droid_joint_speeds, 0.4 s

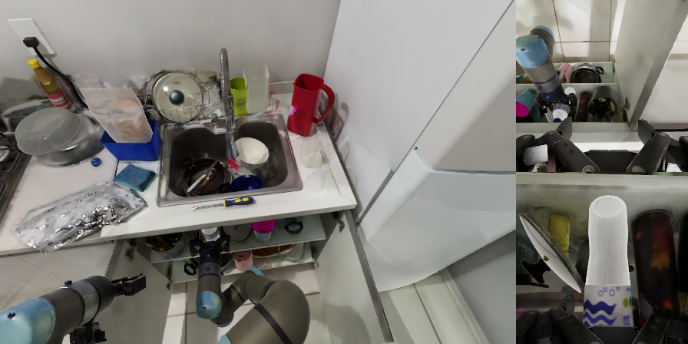R joints 123 -45 109 -223 -122 12, 606 125 141, 95 0 -31, 0 100 0, 87. L joints 71 -126 112 -103 -83 -14, 376 309 422, 45 -2 -89, 3 100 0, 88. Camera 164 -3 1106, 58 -8 -81, -14 -99 0

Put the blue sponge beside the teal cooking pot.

[0.00, -0.01, 0.01, 0.01, 0.00, 0.00, 0.00, 0.00, 0.00, 0.00, 0.00, 0.00, 0.00, 0.00]
